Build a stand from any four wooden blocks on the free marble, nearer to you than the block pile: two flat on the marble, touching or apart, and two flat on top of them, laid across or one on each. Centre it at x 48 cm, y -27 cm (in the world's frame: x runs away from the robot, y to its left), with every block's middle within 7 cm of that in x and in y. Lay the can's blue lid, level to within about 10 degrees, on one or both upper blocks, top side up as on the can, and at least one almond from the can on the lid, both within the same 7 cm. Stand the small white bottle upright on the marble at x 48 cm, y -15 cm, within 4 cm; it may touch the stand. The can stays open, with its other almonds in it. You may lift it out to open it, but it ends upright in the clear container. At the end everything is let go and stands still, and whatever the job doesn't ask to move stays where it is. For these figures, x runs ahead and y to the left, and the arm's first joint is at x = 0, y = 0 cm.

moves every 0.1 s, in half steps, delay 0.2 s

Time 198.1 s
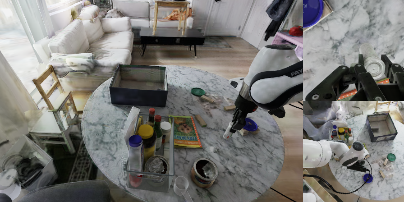C539 R594626368500600500460500408034e629487283

R525516493
R519516492
R517522495
R514524498
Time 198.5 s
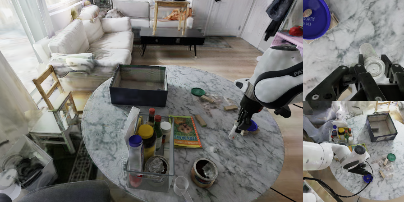C539 R600628368500600499460499408034e630487284

R510522499
R508522500
R506522500
R506518498
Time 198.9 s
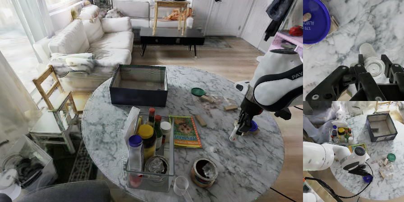C539 R601630368501600499461499408034e630488285

R504516499
R504516499
R504516499
R504514499
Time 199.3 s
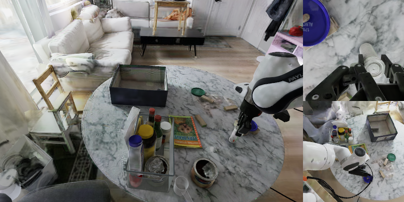C539 R601633368501600499461499408034e629489286

R504512499
R502508499
R501506498
R501506498
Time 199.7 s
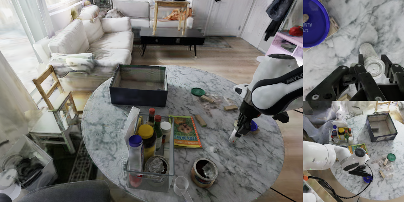C539 R601634368501600499461499408034e628489287

R501506498
R501506498
R501506498
R503506497
R503506497
R505506494
R505506494
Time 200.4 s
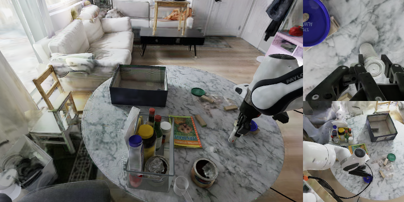C539 R601634369500600500460500408034e628489287

R505506494
R505506494
R505506494500502500530
R505506494500502500530
R505506494500500500530
R503504497500500500521
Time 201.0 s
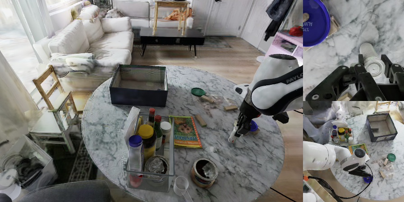C539 R601634369500600500460500408038e628489287

R500498500500500500512
R501496502
R499494502
R499494502
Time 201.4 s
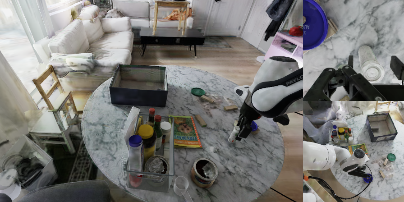C539 R602635368500600499460500408064e628489287

R499494502
R499494502
R499494502
R499494502
R499494502
R499484502
R499474504
R497448505
R497426503
R498404499
R500392494
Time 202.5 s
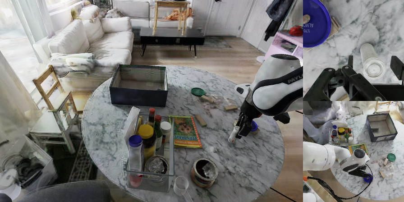C539 R602633369499600501460500408064e629488286

R504384491
R505382490
R507404490498502494500
R507426490498504494500
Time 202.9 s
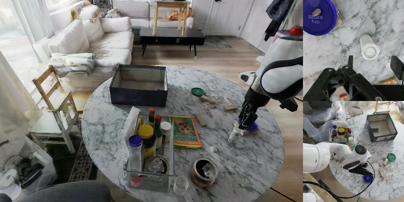C539 R600618370498600501461500408064e634485279

R509456489498504492500
R510478491496504493500
R510492491496502493500
R508496493496502493500
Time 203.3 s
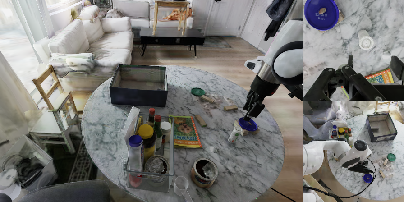C539 R600608370497600502461500408064e638482272

R509496495496502493500
R509496495496502493500
R509494495498502492500
R507494496498502492500
R507494496498502492500
R507494496498504492500
R509494495498504494500
R510494497496504495500
R510494497496502495500
R507494496496502495500
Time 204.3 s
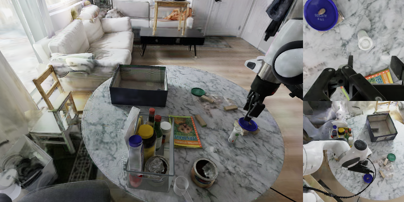C539 R600608369497600501461500408064e638482272

R507494496496502495500
R507494496496502495500
R507494496496502495500
R507494496496502495500
R506494498498502494500
R504496499
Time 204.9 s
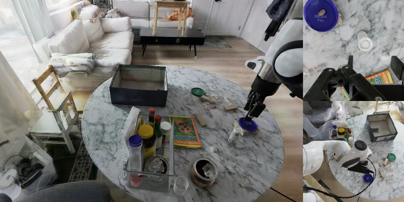C539 R601608369498600501461500408064e638482272

hold
hold
hold
hold
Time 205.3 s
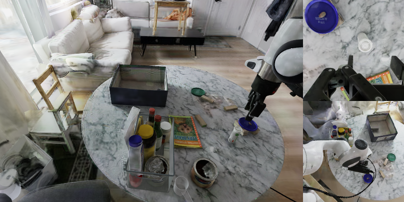C539 R601607369499600500460500408064e638482272

hold
hold
hold
hold
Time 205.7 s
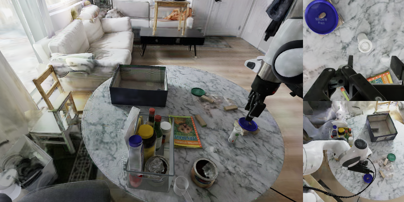C539 R601607369500600500460500408064e638482272

done
